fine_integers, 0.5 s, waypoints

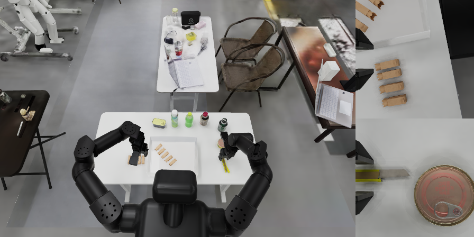R 458 -325 24, 0 0 -100, 19 -98 0, 41. L 422 228 130, 0 0 -100, 15 99 0, 30. Camera -91 -18 1378, 54 2 -84, 4 -100 0
45827,-32523,2357,-31262,-3026,44,4111,42175,22849,13012,-2296,-31297,-49,3043

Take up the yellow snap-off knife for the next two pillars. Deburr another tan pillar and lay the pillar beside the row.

45821,-32494,2355,-31261,-3020,41,4196,41954,6861,10698,-8004,-30382,-15,3042
